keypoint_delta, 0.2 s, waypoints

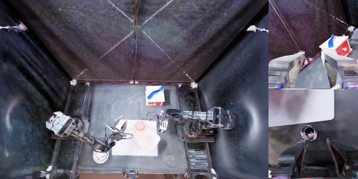R 237 1080 190, -4 98 -18, 18 19 97, 44. L -56 897 200, 55 -4 84, 76 44 -48, 33. Camera 1142, 1 91 42, 100 -1 0

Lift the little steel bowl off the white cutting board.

R502509502500498500500499490 L501500499503497499495494502
